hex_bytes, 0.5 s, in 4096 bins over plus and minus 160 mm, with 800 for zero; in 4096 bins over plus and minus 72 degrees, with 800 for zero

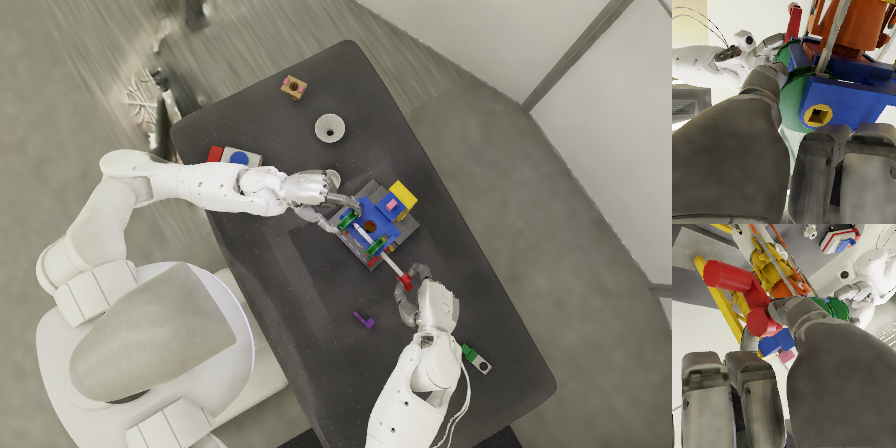R 150 1049 43, -37 83 42, -74 2 -68, 19, tips -46 -84 193, -43 -109 193, -23 -77 97, -4 -81 91, 15 -88 82. L 22 1048 175, 78 29 -55, 60 -57 56, 55, tips -50 67 200, -49 135 199, -21 75 100, -1 76 94, 18 83 84. Camera 1322, 0 99 16, 100 0 0

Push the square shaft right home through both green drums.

7F97FF7F680781C7FCFFF80080080080080080080080080080080080080080080081482880D800800800DEE800800800800800800800800800800800800800800800
